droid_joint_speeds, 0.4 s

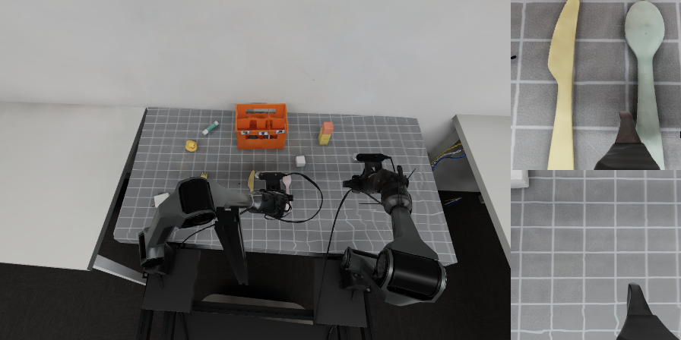R joints -11 66 -36 8 39 -18, 252 -324 139, 42 1 -91, 5 -100 1, 34. L joints -70 120 -70 44 45 -107, 242 -41 27, 50 2 -87, 5 -100 0, 36. Camera -165 -7 941, 49 3 -87, 7 -100 1

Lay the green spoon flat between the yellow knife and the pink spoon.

[0.00, 0.00, 0.00, 0.00, 0.00, 0.00, 0.67, 0.35, -0.27, 0.14, -0.24, 0.01, 0.55, 0.63]
